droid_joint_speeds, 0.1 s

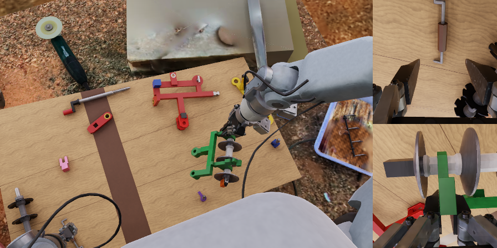R joints 36 37 -118 105 -103 19 12, 345 -199 222, 3 39 -92, -85 49 18, 10. L joints -5 -11 97 -124 64 6 48, 240 327 187, 25 7 -97, -28 96 0, 54. Camera 101 9 1213, 30 -11 -95, -35 -94 0

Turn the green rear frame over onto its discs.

[-0.03, -0.21, -0.30, -0.08, -1.06, -0.75, -0.02, 1.00, 0.00, -0.01, -0.01, 0.00, 0.00, 0.03, -0.01, 0.45]
